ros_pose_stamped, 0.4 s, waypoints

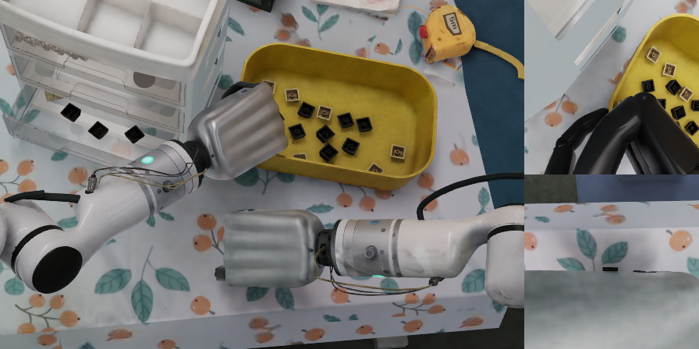R 270 -104 11, 3 -6 -100, -2 100 -6, 25, tips -11 98 113, -27 120 138, -27 80 81, -39 88 64, -56 85 55. L 426 -87 48, 38 -7 -92, 29 -94 19, 2, tips 2 100 106, 23 107 136, 24 80 83, 37 88 66, 53 88 56. Camera 2 9 866, 41 -13 -90, -7 -99 11
right_pose: {position: {x: 0.2697, y: -0.1043, z: 0.0112}, orientation: {x: -0.010, y: 0.999, z: -0.028, w: 0.013}}
right_gripper: {position: 0.0248}
right_thumb: {thumb_x: -0.0106, thumb_y: 0.0977, thumb_z: 0.1125}
right_index: {index_x: -0.0271, index_y: 0.1205, index_z: 0.1378}
right_middle: {middle_x: -0.0274, middle_y: 0.0797, middle_z: 0.0810}
right_ring: {ring_x: -0.0395, ring_y: 0.0884, ring_z: 0.0640}
right_little: {little_x: -0.0555, little_y: 0.0849, little_z: 0.0548}
left_pose: {position: {x: 0.4258, y: -0.0867, z: 0.0479}, orientation: {x: 0.967, y: 0.162, z: 0.185, w: 0.068}}
left_gripper: {position: 0.0024}
left_thumb: {thumb_x: 0.0015, thumb_y: 0.1001, thumb_z: 0.1063}
left_index: {index_x: 0.0232, index_y: 0.1072, index_z: 0.1358}
left_middle: {middle_x: 0.0245, middle_y: 0.0804, middle_z: 0.0835}
left_ring: {ring_x: 0.0375, ring_y: 0.0875, ring_z: 0.0663}
left_little: {little_x: 0.0533, little_y: 0.0878, little_z: 0.0563}

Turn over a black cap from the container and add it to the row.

right_pose: {position: {x: 0.2706, y: -0.1118, z: 0.0694}, orientation: {x: 0.117, y: 0.989, z: 0.079, w: 0.040}}
right_gripper: {position: 0.0366}
right_thumb: {thumb_x: -0.0109, thumb_y: 0.0973, thumb_z: 0.1133}
right_index: {index_x: -0.0271, index_y: 0.1225, index_z: 0.1384}
left_pose: {position: {x: 0.4259, y: -0.0868, z: 0.0480}, orientation: {x: 0.967, y: 0.162, z: 0.186, w: 0.068}}
left_gripper: {position: 0.0000}
left_thumb: {thumb_x: 0.0016, thumb_y: 0.1001, thumb_z: 0.1064}
